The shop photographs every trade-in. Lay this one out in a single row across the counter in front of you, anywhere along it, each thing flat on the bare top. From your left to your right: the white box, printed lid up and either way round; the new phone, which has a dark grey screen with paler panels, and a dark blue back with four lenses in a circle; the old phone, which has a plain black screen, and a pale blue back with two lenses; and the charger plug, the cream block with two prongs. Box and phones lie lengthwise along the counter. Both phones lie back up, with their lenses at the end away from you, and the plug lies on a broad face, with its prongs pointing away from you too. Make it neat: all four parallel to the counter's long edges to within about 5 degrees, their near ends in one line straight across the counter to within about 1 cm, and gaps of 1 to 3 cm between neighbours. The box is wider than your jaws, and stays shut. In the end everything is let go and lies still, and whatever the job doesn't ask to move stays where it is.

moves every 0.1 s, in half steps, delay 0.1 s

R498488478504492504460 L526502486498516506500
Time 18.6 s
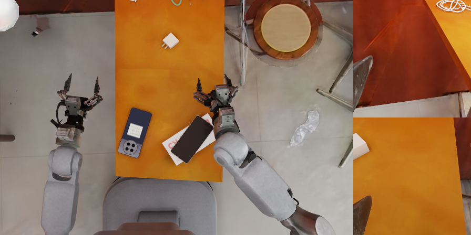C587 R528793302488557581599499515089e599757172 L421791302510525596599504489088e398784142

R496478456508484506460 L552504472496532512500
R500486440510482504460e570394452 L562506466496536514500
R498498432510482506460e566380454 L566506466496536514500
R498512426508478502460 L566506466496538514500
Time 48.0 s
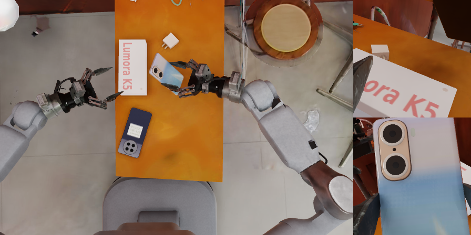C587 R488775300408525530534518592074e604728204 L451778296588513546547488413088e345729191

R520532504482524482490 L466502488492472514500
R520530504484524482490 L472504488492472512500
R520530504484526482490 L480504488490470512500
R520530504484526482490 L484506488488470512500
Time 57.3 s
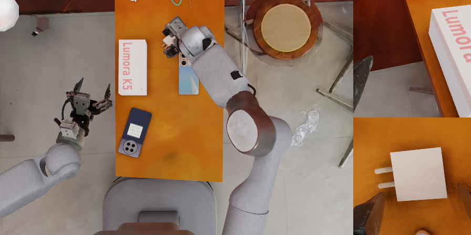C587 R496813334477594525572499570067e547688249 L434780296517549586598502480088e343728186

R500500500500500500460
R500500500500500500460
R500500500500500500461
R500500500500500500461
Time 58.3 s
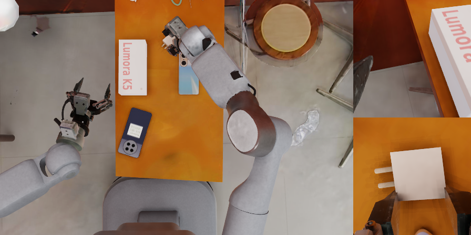C587 R496811334477594525571499570040e547686249 L434780296517549586598502480088e343728186

R504442494506478494490
R508448494508470492490
R510460488508466490490
R508478494512454488490
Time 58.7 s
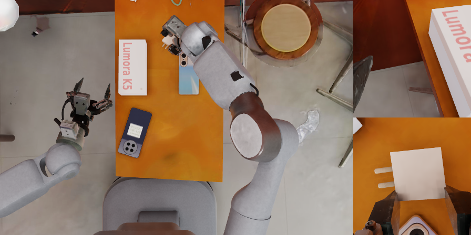C587 R497802332477594525558493581040e547679247 L434780296517549586598502480088e343728186

R502490496514442486490
R504498496518432480490
R502498498520422478490
R502498496520414476490e502500500
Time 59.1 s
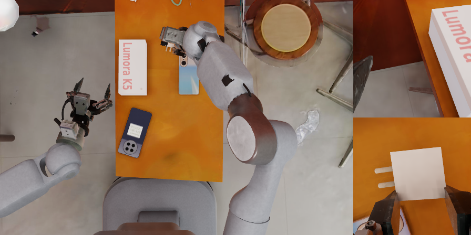C587 R498800333476594526513477596040e545674246 L434780296517549586598502480088e343728186

R506498502524408474490e510504500
R494496502522408478490
R496500498522408476490
R502496502524408474490e500498500
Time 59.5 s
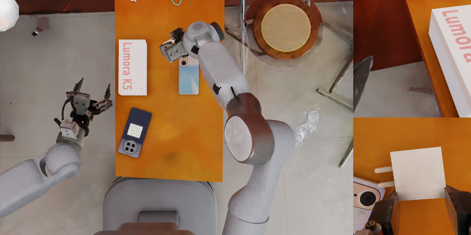C587 R498800333476594525443466575040e543674246 L434780296517549586598502480088e343728186

R506496502524408474490e512504500
R492496500520414482490
R494500496518418480490
R502500500518430480490e512506500
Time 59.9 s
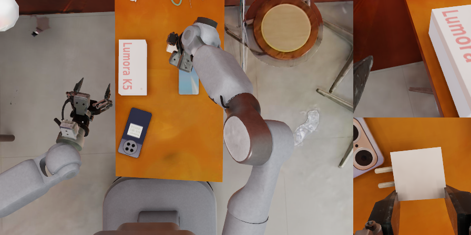C587 R497800334476594525405472514040e543674246 L434780296517549586598502480088e343728186

R502496502516440484490e522508500
R496496492508454490490
R504498482504464486490
R514498474504466482490
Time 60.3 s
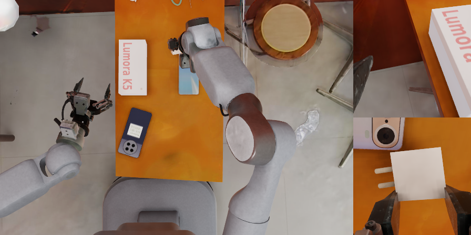C587 R498800333478595524405485471040e544674246 L434780296517549586598502480088e343728186

R520496468502466482490
R526496460502466480490e508476488
R530496456500466480490e510472486
R526496448498466482490
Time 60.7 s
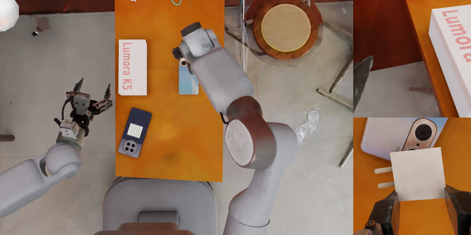C587 R503800326486597521415500448040e543669244 L434780296517549586598502480088e343728186

R532496450498466480490
R532498448496466480490
R532496448496466480490
R534496450494466480490
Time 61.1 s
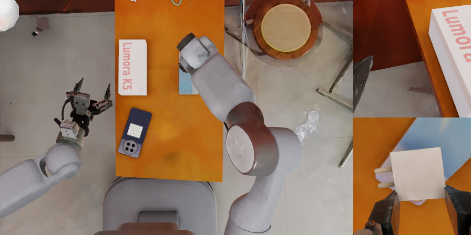C587 R509800316496599517432510428040e543663241 L434780296517549586598502480088e343728186

R534496450492466482490
R532498452492468482490
R532500452492468480490
R528502456490468480490
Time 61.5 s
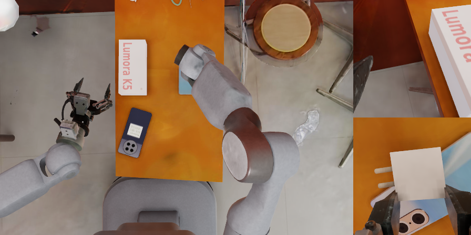C587 R516800306507599512453514413040e540659239 L434780296517549586598502480088e343728186

R526504458490468480490
R524508464488470480490e486500502
R520510466486470482490e488508506
R510516474486472484490
